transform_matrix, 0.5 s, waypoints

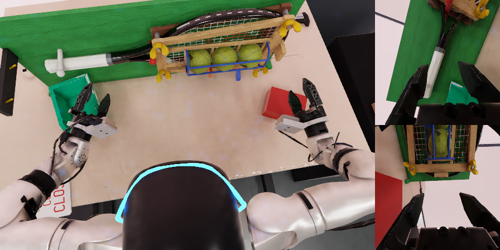R 304 -326 144, 99 14 4, -3 -2 100, 69. L 346 191 154, 91 -41 6, -9 -34 -94, 54. Camera 59 -4 692, 31 -4 -95, -11 -99 0
right matrix: -0.140 -0.033 0.990 0.304 0.990 -0.023 0.139 -0.326 0.018 0.999 0.036 0.144; gripper: 0.069
left matrix: -0.399 -0.090 0.912 0.346 -0.849 -0.340 -0.405 0.191 0.347 -0.936 0.059 0.154; gripper: 0.054

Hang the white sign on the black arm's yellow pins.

right matrix: -0.144 -0.015 0.989 0.300 0.989 -0.020 0.144 -0.326 0.018 1.000 0.018 0.140; gripper: 0.071
left matrix: -0.227 -0.153 0.962 0.306 -0.626 -0.733 -0.265 0.231 0.746 -0.662 0.071 0.153; gripper: 0.051
